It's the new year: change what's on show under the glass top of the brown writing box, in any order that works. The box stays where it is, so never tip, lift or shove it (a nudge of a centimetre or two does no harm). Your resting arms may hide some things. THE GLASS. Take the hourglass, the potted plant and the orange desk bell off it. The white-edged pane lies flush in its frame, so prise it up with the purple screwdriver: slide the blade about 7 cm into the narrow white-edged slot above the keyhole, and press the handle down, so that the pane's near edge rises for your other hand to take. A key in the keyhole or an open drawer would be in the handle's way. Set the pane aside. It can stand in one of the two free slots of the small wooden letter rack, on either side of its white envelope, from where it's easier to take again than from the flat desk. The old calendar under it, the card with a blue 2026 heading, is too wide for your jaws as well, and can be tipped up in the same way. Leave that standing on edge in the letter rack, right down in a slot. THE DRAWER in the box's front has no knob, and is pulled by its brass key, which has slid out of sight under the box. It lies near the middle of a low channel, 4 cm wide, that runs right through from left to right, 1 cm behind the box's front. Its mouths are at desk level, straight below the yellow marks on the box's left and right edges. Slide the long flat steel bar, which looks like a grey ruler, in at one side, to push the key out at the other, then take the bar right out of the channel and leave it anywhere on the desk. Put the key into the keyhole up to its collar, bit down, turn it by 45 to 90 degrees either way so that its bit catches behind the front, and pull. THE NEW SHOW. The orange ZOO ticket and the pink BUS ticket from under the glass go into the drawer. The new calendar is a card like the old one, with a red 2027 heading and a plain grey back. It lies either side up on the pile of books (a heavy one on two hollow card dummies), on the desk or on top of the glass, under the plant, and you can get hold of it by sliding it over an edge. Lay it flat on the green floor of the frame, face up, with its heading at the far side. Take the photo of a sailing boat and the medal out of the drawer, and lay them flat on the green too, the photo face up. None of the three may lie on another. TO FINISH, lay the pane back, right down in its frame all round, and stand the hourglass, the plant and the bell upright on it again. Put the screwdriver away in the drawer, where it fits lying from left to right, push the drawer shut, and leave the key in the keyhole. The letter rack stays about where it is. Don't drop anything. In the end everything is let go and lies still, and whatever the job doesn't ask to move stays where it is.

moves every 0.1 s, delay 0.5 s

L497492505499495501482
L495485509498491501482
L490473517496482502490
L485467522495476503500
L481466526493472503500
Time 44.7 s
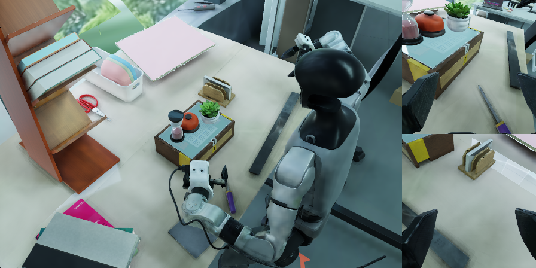C550 R580722506415553492488496599085e621699466 L511727409524521595597484479084e539717340

L479469528493470503500
L477476528492471502500
L479484527491473501500
L481491523491477501500
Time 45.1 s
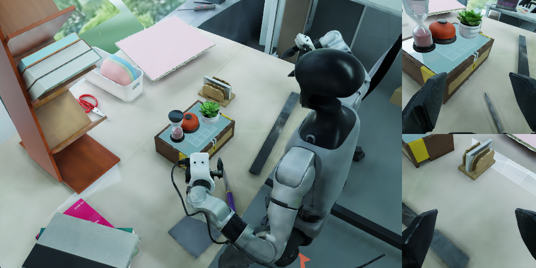C550 R580722506415553492488496599085e621699466 L507719414505525597599487499067e536717342

L486497521491482500500e474487531
L488500516492487501500e481483514
L490498515495491500500
L495498511498495499500
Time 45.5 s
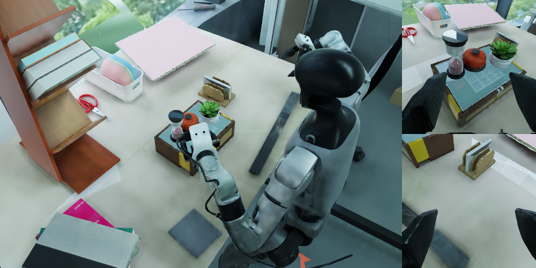C550 R580722506415553492488496599085e621699466 L498707424472528592595492531067e528717350

L498499506
L500500503
L500498502
L500498502
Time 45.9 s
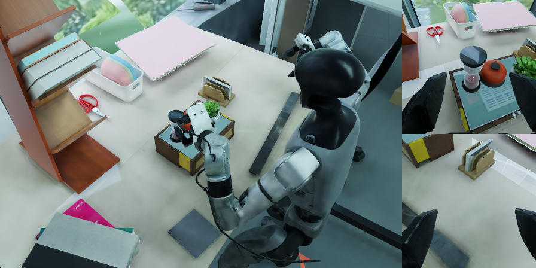C550 R580722506415553492488496599085e621699466 L492704432451535580585499552067e519714362

L500497502
L500498502
hold
hold
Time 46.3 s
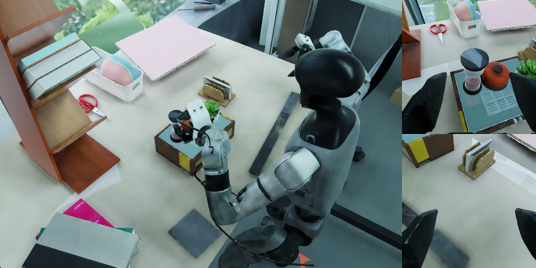C550 R580722506415553492488496599085e621699466 L491705433450537578584500554067e517713364

hold
hold
L496506505
L492513510
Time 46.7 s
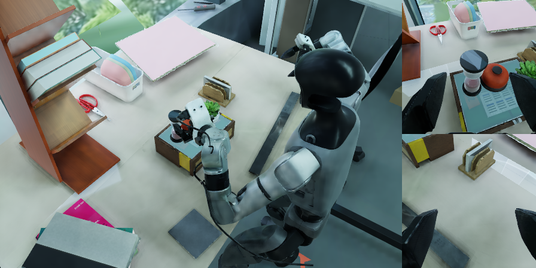C550 R580722506415553492488496599085e621699466 L491704433450536579584499554067e517713364

L487518514
L485521514499499502500
L486517514
L487512514
L489509514
L490506514
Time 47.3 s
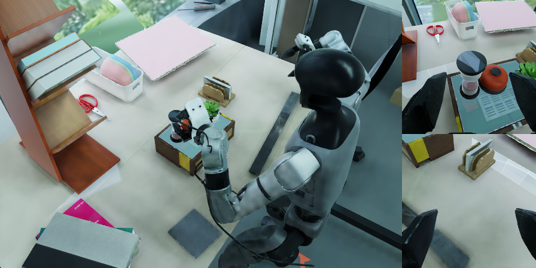C550 R580722506415553492488496599085e621699466 L490707436451536579585498553067e518714366

L493504508
L496501503
hold
L499498500
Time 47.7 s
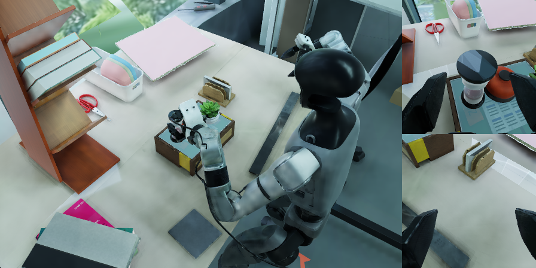C550 R580722506415553492488496599085e621699466 L486713442450536579585499553067e518715368

L499498500
L499498500
L500498500
L500498500
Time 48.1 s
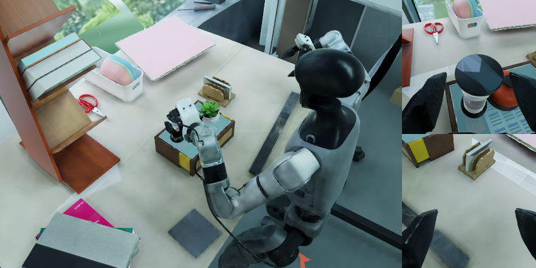C550 R580722506415553492488496599085e621699466 L484714444450537579584500554067e518715369

hold
hold
hold
hold
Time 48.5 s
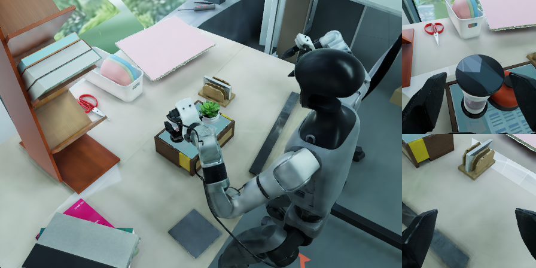C550 R580722506415553492488496599085e621699466 L484714444450537579584500554067e518715369

L500500500500500500460
L500499500501500500460
L500500500500500500460
L500500500500500500460
L500500500500500500460
L500500500500500500460
hold
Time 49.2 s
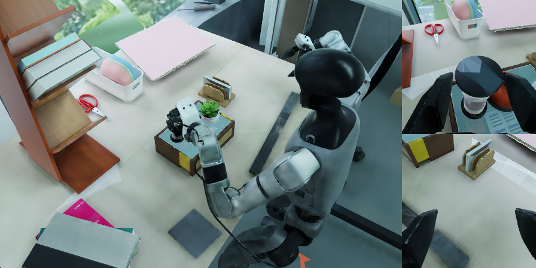C550 R580722506415553492488496599085e621699466 L484714444450536579584500554046e518715369

hold
hold
hold
hold
